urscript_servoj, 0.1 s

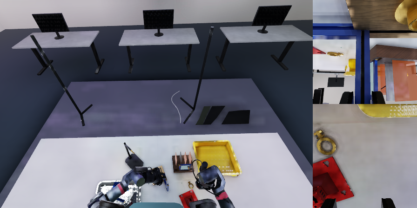R joints -12 -40 -3 -126 -39 109 -67, 230 -325 126, -2 -5 -100, 3 -100 5, 45. L joints -34 35 -40 -103 58 40 -55, 310 -41 103, 22 -77 -60, 96 29 -2, 16. Camera -84 -27 1337, 69 3 -73, 1 -100 -3
servoj([-0.2105, -0.7042, -0.0556, -2.1919, -0.6879, 1.9088, -1.1745]) # right
rq_move(0) # right
servoj([-0.5850, 0.6113, -0.7014, -1.7905, 1.0082, 0.7053, -0.9668]) # left
rq_move(165) # left

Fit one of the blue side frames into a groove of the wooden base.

servoj([-0.5918, 0.6149, -0.6972, -1.7857, 1.0040, 0.7080, -0.9692]) # left
rq_move(255) # left
